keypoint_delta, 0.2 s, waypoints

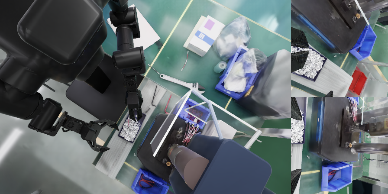R -144 862 -83, 73 57 -36, -43 -1 -90, 95. L -49 882 25, 6 70 -71, -99 -1 -10, 6. Camera 1038, 0 99 16, 100 0 0

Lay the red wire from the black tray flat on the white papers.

L469527471480532538494531534
